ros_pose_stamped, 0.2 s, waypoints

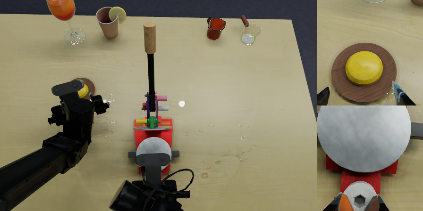R 261 0 34, 50 1 -86, 2 -100 0, 33. L 509 226 41, 82 24 -51, 28 -96 0, 68. Camera 158 -11 746, 42 0 -91, -1 -100 0
right_pose: {position: {x: 0.2614, y: -0.0005, z: 0.0342}, orientation: {x: -0.965, y: -0.009, z: -0.261, w: 0.001}}
right_gripper: {position: 0.0334}
left_pose: {position: {x: 0.5090, y: 0.2257, z: 0.0412}, orientation: {x: -0.861, y: -0.123, z: -0.488, w: 0.070}}
left_gripper: {position: 0.0677}

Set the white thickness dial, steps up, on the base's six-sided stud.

right_pose: {position: {x: 0.2615, y: -0.0007, z: 0.0273}, orientation: {x: -0.965, y: -0.014, z: -0.260, w: -0.001}}
right_gripper: {position: 0.0000}
left_pose: {position: {x: 0.5095, y: 0.2247, z: 0.0408}, orientation: {x: -0.862, y: -0.125, z: -0.486, w: 0.072}}
left_gripper: {position: 0.0686}
